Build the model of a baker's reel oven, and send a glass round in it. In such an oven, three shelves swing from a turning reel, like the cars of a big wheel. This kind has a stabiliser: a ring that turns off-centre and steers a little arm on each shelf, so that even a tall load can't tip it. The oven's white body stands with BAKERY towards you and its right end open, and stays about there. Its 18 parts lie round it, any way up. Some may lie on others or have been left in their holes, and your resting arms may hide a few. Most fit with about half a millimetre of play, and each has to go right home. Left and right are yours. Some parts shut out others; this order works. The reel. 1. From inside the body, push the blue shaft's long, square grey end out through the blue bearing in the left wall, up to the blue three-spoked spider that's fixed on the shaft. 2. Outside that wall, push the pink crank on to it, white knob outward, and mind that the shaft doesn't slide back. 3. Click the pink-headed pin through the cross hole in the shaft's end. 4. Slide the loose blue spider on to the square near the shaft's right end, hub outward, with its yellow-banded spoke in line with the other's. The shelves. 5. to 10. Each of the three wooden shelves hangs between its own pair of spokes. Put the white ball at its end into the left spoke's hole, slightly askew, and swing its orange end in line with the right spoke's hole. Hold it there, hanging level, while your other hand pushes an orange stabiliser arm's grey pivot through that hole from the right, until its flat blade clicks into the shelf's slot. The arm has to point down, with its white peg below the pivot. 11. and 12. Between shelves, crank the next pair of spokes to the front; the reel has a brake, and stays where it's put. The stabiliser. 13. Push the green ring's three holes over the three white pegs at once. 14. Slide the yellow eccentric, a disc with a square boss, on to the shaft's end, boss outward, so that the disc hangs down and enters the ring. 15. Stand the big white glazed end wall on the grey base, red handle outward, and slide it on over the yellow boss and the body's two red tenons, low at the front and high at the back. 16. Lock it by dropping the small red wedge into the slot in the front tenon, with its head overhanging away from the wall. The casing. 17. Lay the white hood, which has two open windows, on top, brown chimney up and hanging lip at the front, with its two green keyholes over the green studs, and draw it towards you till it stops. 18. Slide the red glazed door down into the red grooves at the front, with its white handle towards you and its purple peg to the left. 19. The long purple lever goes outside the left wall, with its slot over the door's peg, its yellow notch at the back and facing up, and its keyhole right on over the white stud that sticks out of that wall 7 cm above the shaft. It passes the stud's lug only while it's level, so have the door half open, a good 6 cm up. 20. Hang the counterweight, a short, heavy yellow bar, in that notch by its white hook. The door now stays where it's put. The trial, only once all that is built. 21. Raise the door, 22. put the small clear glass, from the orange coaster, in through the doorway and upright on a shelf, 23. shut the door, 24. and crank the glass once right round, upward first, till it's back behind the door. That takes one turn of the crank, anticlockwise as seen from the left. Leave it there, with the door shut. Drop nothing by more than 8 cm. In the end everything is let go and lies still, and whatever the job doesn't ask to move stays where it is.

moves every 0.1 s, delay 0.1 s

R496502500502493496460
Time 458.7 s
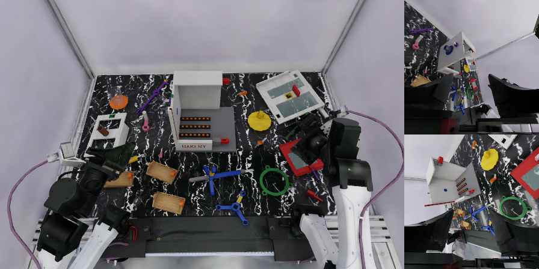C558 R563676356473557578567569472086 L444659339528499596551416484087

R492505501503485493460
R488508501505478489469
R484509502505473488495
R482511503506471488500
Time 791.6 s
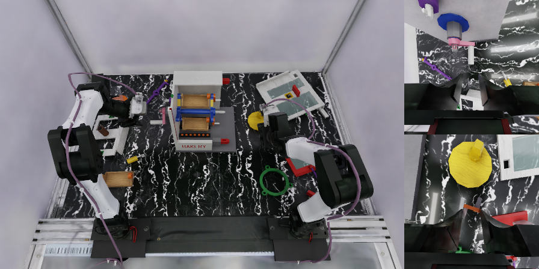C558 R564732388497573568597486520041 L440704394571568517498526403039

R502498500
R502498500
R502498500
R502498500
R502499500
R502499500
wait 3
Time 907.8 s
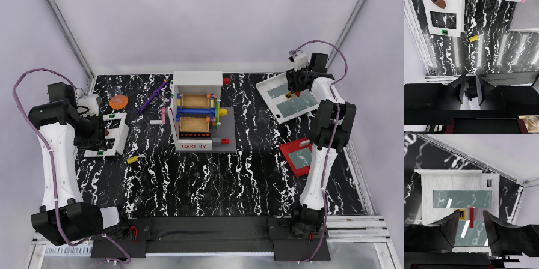C558 R600721452488568572592481534056 L416680351511593536599488502026

R504523495496501500500
R503520495496500500500
R502513497
R501503500
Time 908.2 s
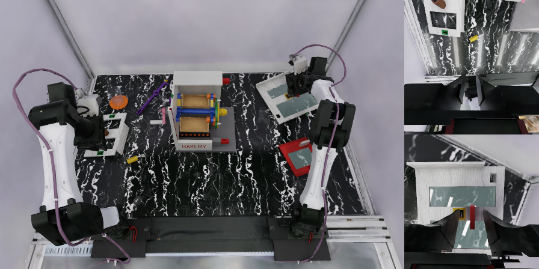C558 R601727450488571570593483534056 L416680351511593536599488502026

R501497501
R500495501
R500496501
R500496501
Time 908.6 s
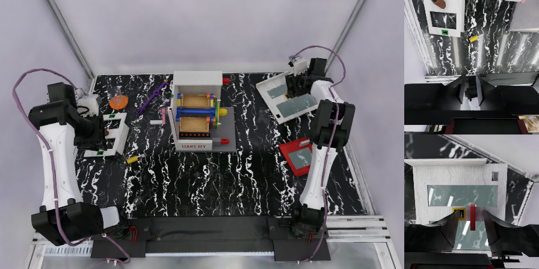C558 R602728450488571569593483534056 L416680351511593536599488502026

R500496501
R500496501
R500496501
R500496501
R500496501
R500496501501500500460
R500496501501500500460
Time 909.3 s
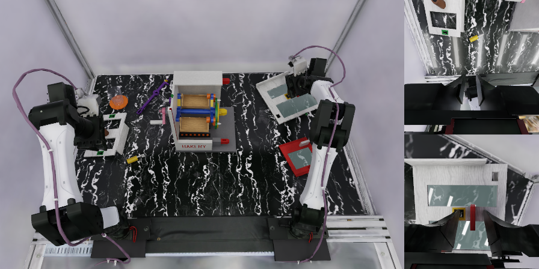C558 R602728450488571569592483534050 L416680351511593536599488502026

R500496501501500500460
R500496501501500500482
R499497500500500500488
R498497500500500500489
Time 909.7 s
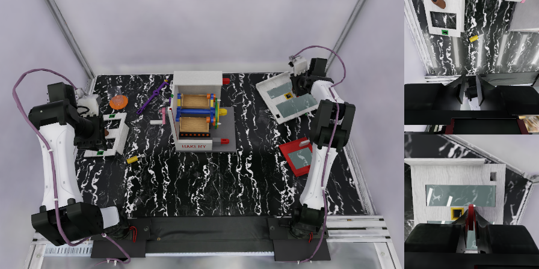C558 R602728450488571569592482534011 L416680351511593536599488502026

R498497500500500500489
R498497500500500500489
R499497500
R500497500
R500497500
R500497500
R500497500
R500497500
R501498500
R500498500
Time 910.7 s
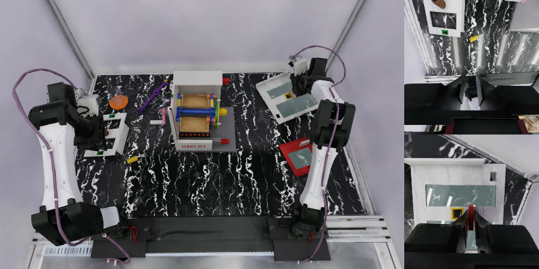C558 R602728450488571569592482534011 L416680351511593536599488502026

R500498501
R500498501
R501498501
R501498501
R501498501
hold
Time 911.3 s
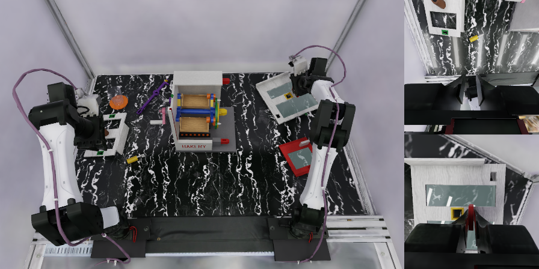C558 R602728450488572569592482534011 L416680351511593536599488502026

R499495494498500500490
R497492488496500501490
R495484482495501501490
R493475477495501502490
R488470472494504506490
R484466471494506509490
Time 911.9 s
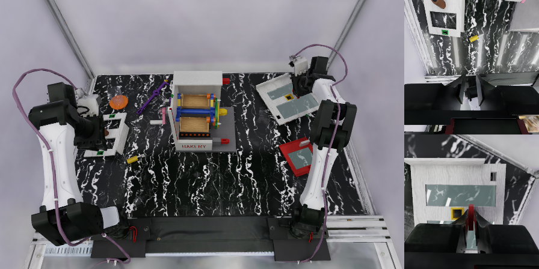C558 R601726446488575565593485534011 L416680351511593536599488502026

R479471469492509514490
R474478467490510517490
R469487463487512520490
R464492460485512522490
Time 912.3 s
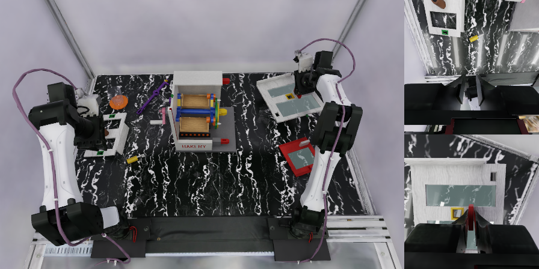C558 R599717438487578561597496526011 L416680351511593536599488502026

R461492457484512523490
R458489457484512523490
R458485456484512522490
R459483455484513522490
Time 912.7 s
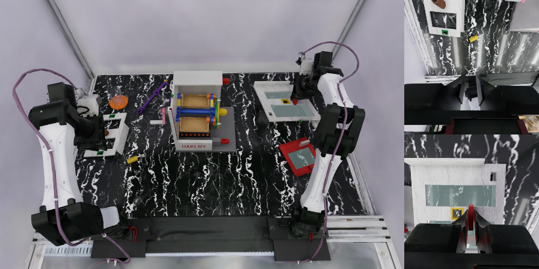C558 R592715428481584550598515511011 L416680351511593536599488502026

R459482454483513522490
R460483453482514522490
R460484453481514522490
R460485453480514521490
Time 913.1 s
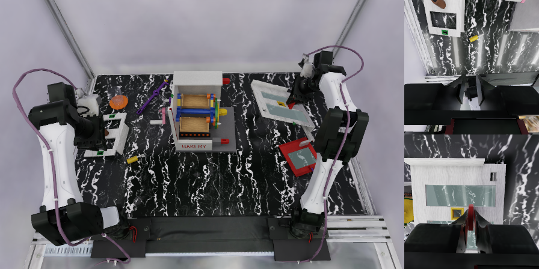C558 R585709417475587542595530494011 L416680351511593536599488502026

R460485453480515521490
R460485453479515521490
R461485453479516521490
R461484454479516521490
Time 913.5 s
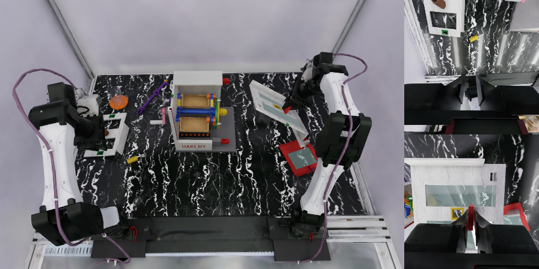C558 R578704407469589533588540474011 L416680351511593536599488502026

R461484457479516520490
R461484458478516520490
R461485462478517520490
R462487463477517520490
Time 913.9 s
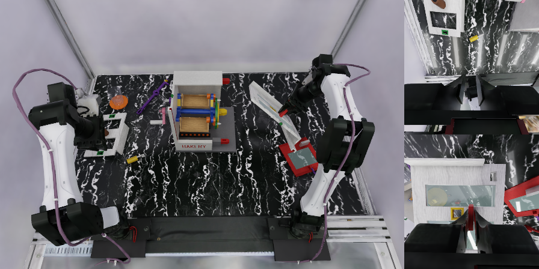C558 R571698398464590525577544454011 L416680351511593536599488502026

R463489465477518520490
R463489468477518520490
R463490472477518520490
R462490476478519520490
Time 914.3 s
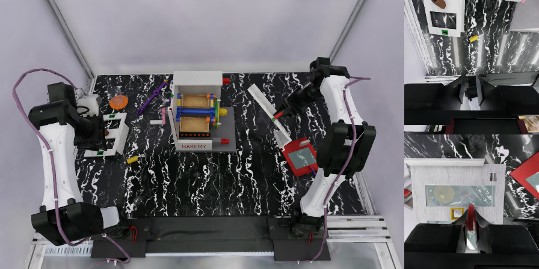C558 R565695391458589518562543434011 L416680351511593536599488502026

R462493481478519520490
R463494484478519520490
R463496491479519520490
R463498496479520520490
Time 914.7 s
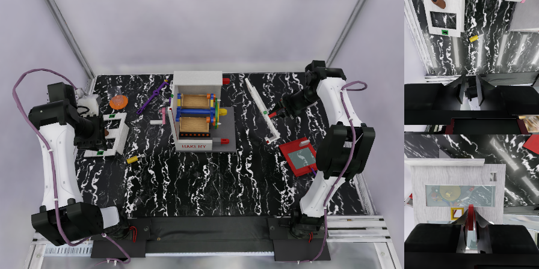C558 R558693389451586513544537418011 L416680351511593536599488502026

R463503503480519521490
R462506510482518521490
R462513513482517520490
R462521514481515520490
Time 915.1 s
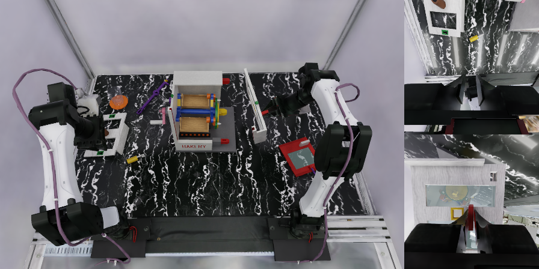C558 R551693390445583512524529407011 L416680351511593536599488502026

R463528512479513519490
R467530509480510518490
R471526506482509516490
R477517501487506514490
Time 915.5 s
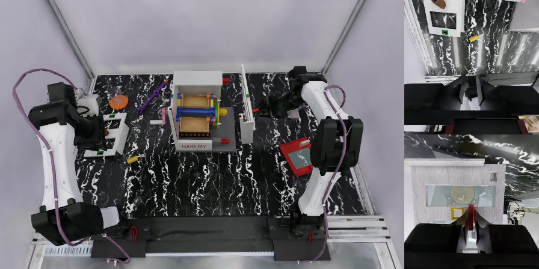C558 R544699395439579509509518402011 L416680351511593536599488502026

R479514499488504513490
R479513497488503512490
R479515496488502512490
R479517495488501512490
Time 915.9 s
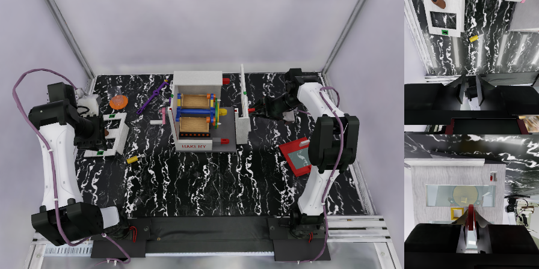C558 R541702397437577509502513401011 L416680351511593536599488502026

R480516494488501512490
R481516493488501512490
R482516493489501511490
R483513492490500511490
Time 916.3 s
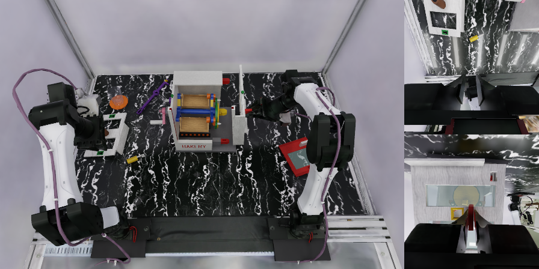C558 R539704398436576507499508400011 L416680351511593536599488502026

R485511491491499510490
R486510491492499510490
R487509491493498509490
R487509491493498509490
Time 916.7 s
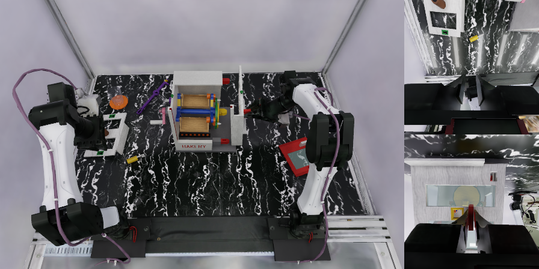C558 R538705398435576507497506400011 L416680351511593536599488502026

R487509490493498509490
R488508491493498509490
R491504493495499507490
R494497497498499506490
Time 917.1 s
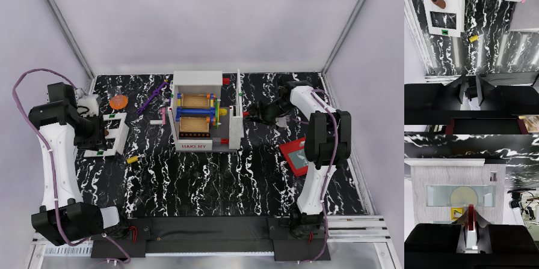C558 R536708396432573502498501400011 L416680351511593536599488502026

R497493499500500504490
R499494500
R500496500
R501498500
